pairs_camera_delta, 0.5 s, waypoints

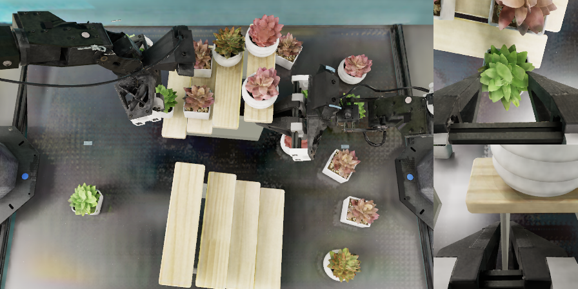R 84 -49 735, -93 3 37, 8 -95 29, 7. L -110 -93 738, 29 24 93, 14 95 -29, 42. Camera 811, 2 -29 -96

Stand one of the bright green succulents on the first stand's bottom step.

R: grip=-7 | L: position x=+17 y=+3 z=+13 rotation rx=+0.7 ry=+0.6 rz=+0.1 grip=-42
